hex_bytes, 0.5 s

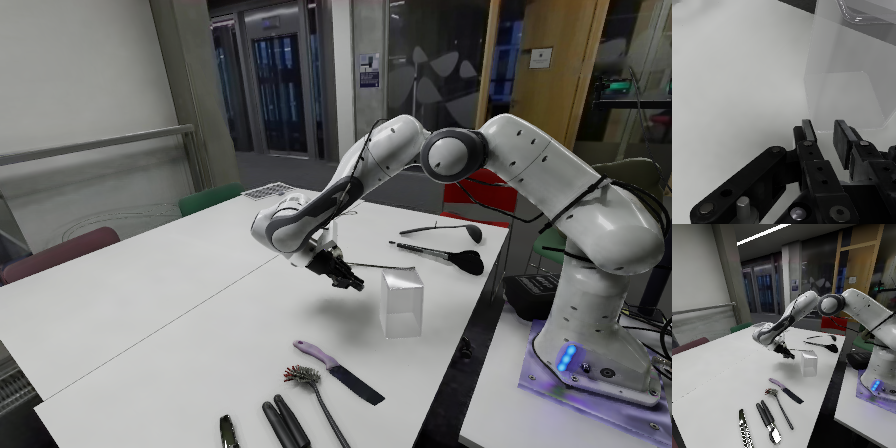R 40 551 784, 79 61 -1, -1 -1 -100, 21. Camera 657, -2 41 91, 100 5 0

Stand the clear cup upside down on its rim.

7FC8027FA800800800C64
